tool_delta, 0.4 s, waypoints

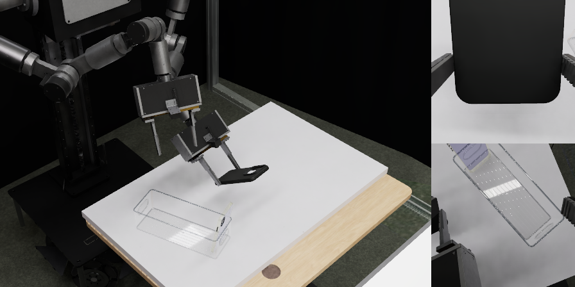R -101 1036 1289, 16 91 -39, -93 0 -36, 92. L 34 1200 1362, 56 65 -52, -67 0 -74, 78. Base. Camera 1300, 0 62 78, 100 0 0

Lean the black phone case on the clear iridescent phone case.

R501500500500500500501 L459620394458516530459 B500500500
